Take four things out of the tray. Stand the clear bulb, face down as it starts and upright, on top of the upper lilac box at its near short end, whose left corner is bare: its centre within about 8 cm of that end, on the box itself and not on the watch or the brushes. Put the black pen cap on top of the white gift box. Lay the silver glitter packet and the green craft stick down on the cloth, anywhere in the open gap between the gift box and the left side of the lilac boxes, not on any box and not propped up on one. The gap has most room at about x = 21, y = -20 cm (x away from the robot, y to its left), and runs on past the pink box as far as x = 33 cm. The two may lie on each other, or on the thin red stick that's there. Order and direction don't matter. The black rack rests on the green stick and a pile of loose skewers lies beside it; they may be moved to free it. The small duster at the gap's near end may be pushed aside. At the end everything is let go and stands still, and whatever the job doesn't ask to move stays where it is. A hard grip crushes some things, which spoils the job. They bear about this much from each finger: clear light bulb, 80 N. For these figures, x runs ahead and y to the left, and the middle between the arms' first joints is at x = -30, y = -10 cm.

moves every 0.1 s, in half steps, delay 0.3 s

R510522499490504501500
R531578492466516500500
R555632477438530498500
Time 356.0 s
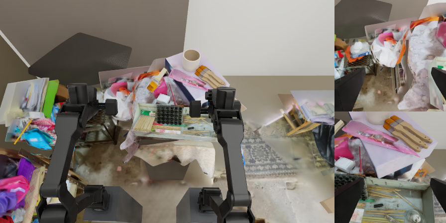C559 R547666361499564577600500501086 L433671364501568573600501498086

R568654456422536496500
R562634443426532496500
R540584453450522498500
R517532478478510499500
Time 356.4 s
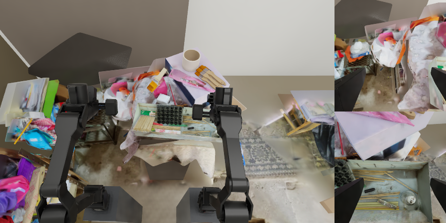C559 R557688356511587548599496485086 L433671364501568573600501498086

R502506496
hold
hold
hold
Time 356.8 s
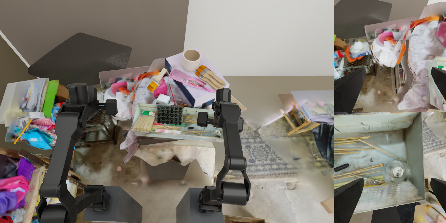C559 R562698350516595526597490477086 L433671364501568573600501498086

R502510500502498500495
R504522501502498500495
R506528501502500500492
R506526501502500500492
R506526501502500500492
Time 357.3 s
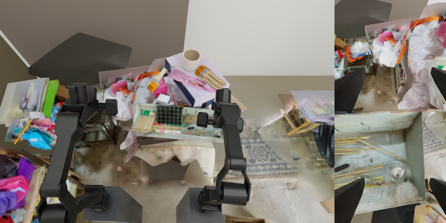C559 R562700350516595527597490477077 L433671364501568573600501498086

R506528501500498500492
R508528501500498500492
R506528501502498500492
R506528503502500500492
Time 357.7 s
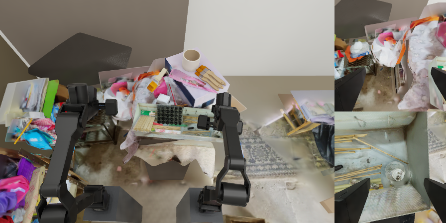C559 R563706350516595528597490477064 L433671364501568573600501498086

R504526501500500500492
R504522501500500500492
R504520502500500500492
R503518504500500500492
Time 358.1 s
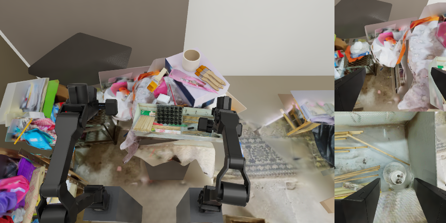C559 R564711350516594529597490478049 L433671364501568573600501498086

R504516502
R504516502500500500492
R504510501
R502512500
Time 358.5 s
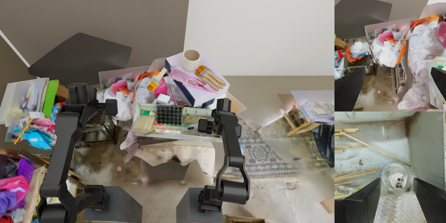C559 R565715351516594528597490478030 L433671364501568573600501498086

R502512502
R501510504
R502506502
hold
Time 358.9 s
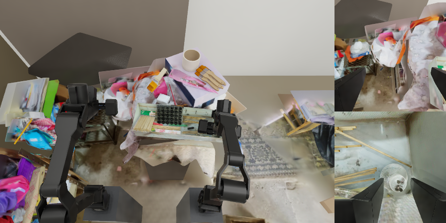C559 R566717351516594529597490478034 L433671364501568573600501498086

hold
hold
R498500500500500502495
R500498500500500500495
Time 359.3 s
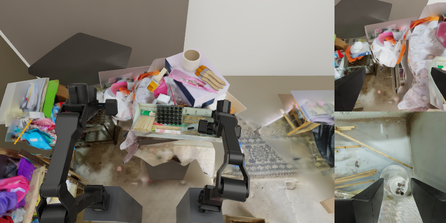C559 R566718351516594529597490478034 L433671364501568573600501498086

R500500500500500500492
R500500500500500500492
R500500500500500500495
R500500500500500500492
R500500500500500500495
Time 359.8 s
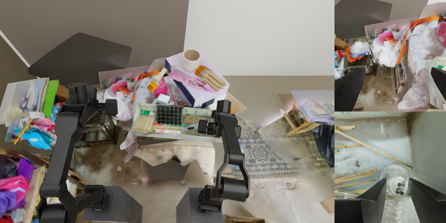C559 R566718351516595529597491478027 L433671364501568573600501498086

R500500500500500500495
R498480500500500500506
R498460500
R500468502
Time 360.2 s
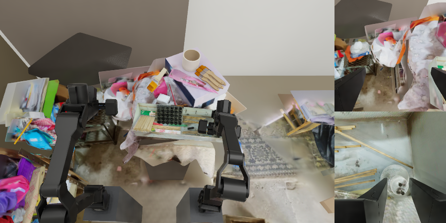C559 R566718351516595529597491478025 L433671364501568573600501498086

R502488500
hold
hold
R493458505
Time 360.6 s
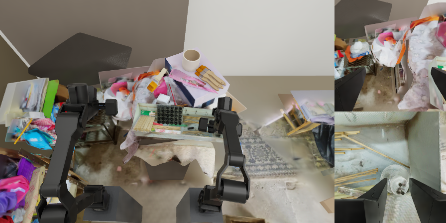C559 R565713352515595529597491478025 L433671364501568573600501498086

R487416510
R473400525506496499500
R461410533510490499500
R454414540512488498500
R452414540512488498500
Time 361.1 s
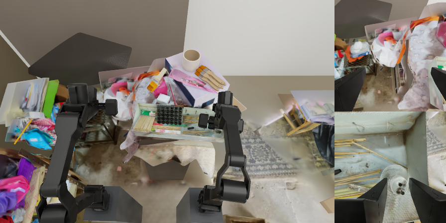C559 R563700354516594530597491479025 L433671364501568573600501498086

R452418540512488498500
R452416542512488500500
R452414542510490499500
R450416540510490497500
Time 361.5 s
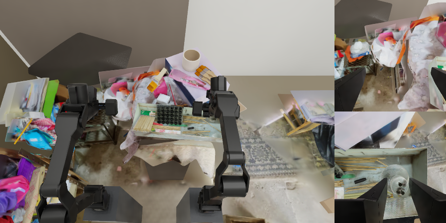C559 R553683363514591539599491487025 L433671364501568573600501498086

R471450524506494499500
R491484507
R504502501
hold
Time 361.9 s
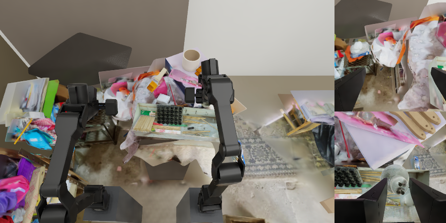C559 R544668370512588546599490494025 L433671364501568573600501498086

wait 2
R497500510
R483504534
R470508559
R461512570498500500500
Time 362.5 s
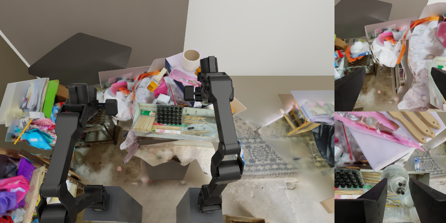C559 R545669371512588546599490493025 L433671364501568573600501498086

R464516564
R475514541498500500500
R489506519
R499500504
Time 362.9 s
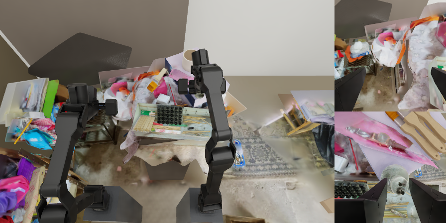C559 R538671383511589545599490494025 L433671364501568573600501498086

hold
hold
hold
hold
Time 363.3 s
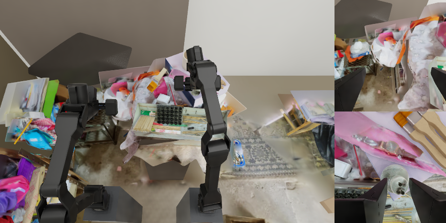C559 R536672385512589544599490494025 L433671364501568573600501498086

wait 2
R500504500
R498508500
R500508500
R500508500
R502510500
R500508500
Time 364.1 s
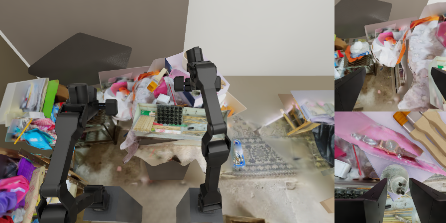C559 R536674385512589544599490494025 L433671364501568573600501498086

R500500500
R500500500
hold
hold
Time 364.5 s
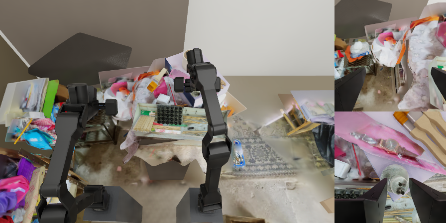C559 R536674385512589545599490494025 L433671364501568573600501498086

hold
R500502500500500500523
R500502500500500500523
R500500500500500500515
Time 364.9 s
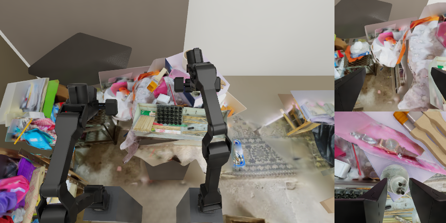C559 R536674385512589544599490494025 L433671364501568573600501498086

hold
hold
hold
hold
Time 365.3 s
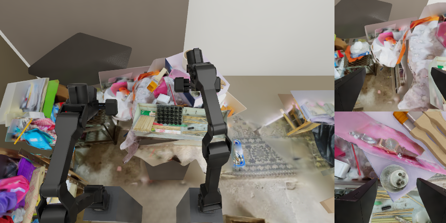C559 R537674385512589544599490493048 L433671364501568573600501498086

hold
R502472468506498503500
R504444438511496506500
R507434416517494508500
R509440412521494511500
R505470448513496508500
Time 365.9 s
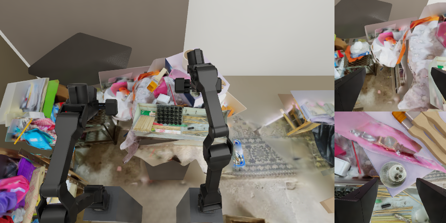C559 R537671382511588546599491493048 L433671364501568573600501498086

R502490484
hold
hold
hold
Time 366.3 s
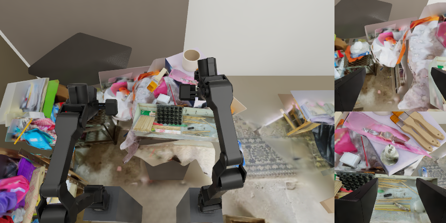C559 R538661369504583556600498496048 L433671364501568573600501498086

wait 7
R498504500
R498522504496498499500
R495542507494498499500
R493564511492498501500
R491582509492498501500
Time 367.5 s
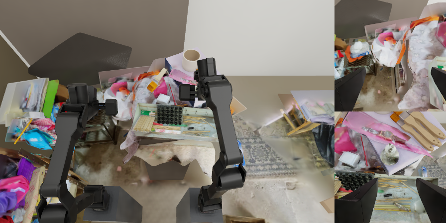C559 R538663369504583555600498496048 L433671364501568573600501498086

R491598505492496501500
R492608497490496501500
R491616489488496502500
R493616479488498502500
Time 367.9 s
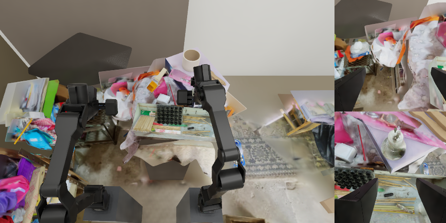C559 R537679371503586550600498498048 L433671364501568573600501498086

R496614471488498502500
R496606465490498501500
R499596464492498501500
R501576464494498501500
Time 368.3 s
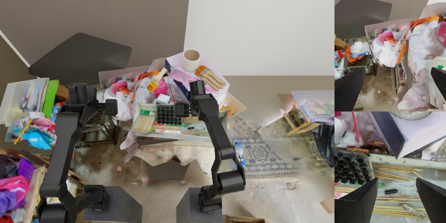C559 R535699367501590544600498500048 L433671364501568573600501498086

R500558470494498501500
R500534482
R499514492
hold
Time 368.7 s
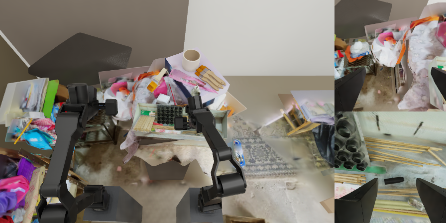C559 R535717360500592538600499502048 L433671364501568573600501498086

hold
hold
hold
R499506504498500502500
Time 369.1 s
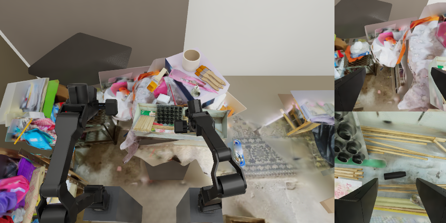C559 R535719358500593538600499502048 L433671364501568573600501498086

R499514508496500501500
R499516510496500501500
R497510506
R498508504
R499510506498500500500
R499512506
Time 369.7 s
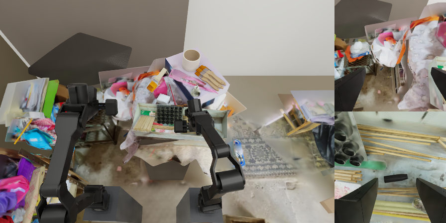C559 R535722359499594535600500502048 L433671364501568573600501498086

R499510506
R499510504
R499506504
R500502500
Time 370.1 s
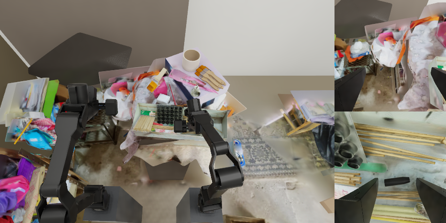C559 R535724360499594534600500502048 L433671364501568573600501498086

hold
hold
R500500502500500500495
R500500500500500500495
